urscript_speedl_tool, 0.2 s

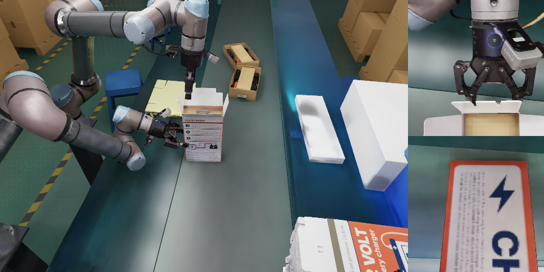R -69 850 822, 90 42 -5, 5 0 100, 69. L -55 596 815, -11 99 -12, 2 12 99, 55. Camera 961, 0 71 70, 100 0 0

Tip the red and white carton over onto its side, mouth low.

speedl(in_tool([0.000, 0.000, 0.000, 0.00, 0.00, 0.00]), a=5) # right
rq_move(171) # right
speedl(in_tool([-0.028, 0.047, -0.006, 0.15, -0.08, 0.00]), a=5) # left
rq_move(94) # left
